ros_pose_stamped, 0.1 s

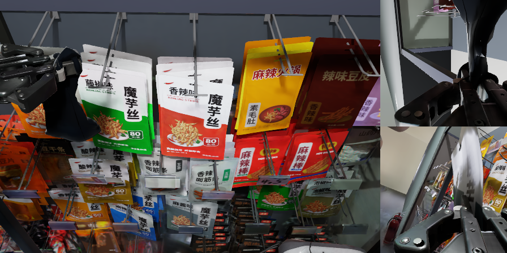R 250 -59 265, 12 94 31, 89 -24 39, 8. L 292 152 986, 47 -88 -10, 88 47 1, 10. Camera -119 -14 1326, 65 -2 -76, -1 -100 2
right_pose: {position: {x: 0.2503, y: -0.0594, z: 0.2653}, orientation: {x: -0.350, y: -0.471, z: -0.707, w: 0.395}}
right_gripper: {position: 0.0076}
left_pose: {position: {x: 0.2919, y: 0.1519, z: 0.9861}, orientation: {x: 0.386, y: 0.635, z: -0.342, w: 0.576}}
left_gripper: {position: 0.0101}

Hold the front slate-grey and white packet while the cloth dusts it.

right_pose: {position: {x: 0.2639, y: -0.0545, z: 0.2280}, orientation: {x: -0.388, y: -0.447, z: -0.695, w: 0.410}}
right_gripper: {position: 0.0073}
left_pose: {position: {x: 0.2916, y: 0.1513, z: 0.9849}, orientation: {x: 0.385, y: 0.635, z: -0.342, w: 0.576}}
left_gripper: {position: 0.0000}
